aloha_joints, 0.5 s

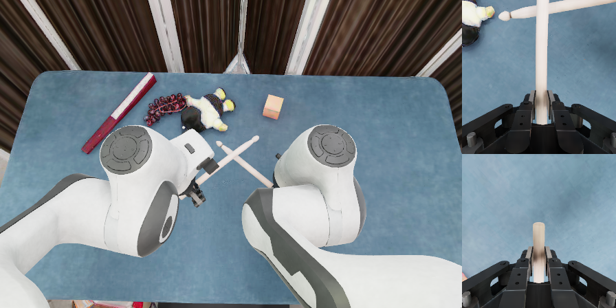R joints 7 -5 10 -149 7 149 93, 436 -113 164, 7 7 -99, -80 60 -1, 14. L joints -12 -13 -7 -153 -14 151 -6, 422 92 197, 14 -14 -98, -73 -68 -1, 14. Camera 233 1 880, 37 1 -93, 6 -100 2
[-0.217, -0.220, -0.131, -2.673, -0.240, 2.630, -0.113, 0.17, 0.117, -0.086, 0.175, -2.601, 0.123, 2.603, 1.622, 0.17]

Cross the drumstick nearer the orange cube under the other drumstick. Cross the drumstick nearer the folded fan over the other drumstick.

[-0.225, -0.040, -0.179, -2.563, -0.191, 2.699, -0.244, 0.01, 0.135, 0.032, 0.194, -2.497, 0.078, 2.603, 1.722, 0.00]
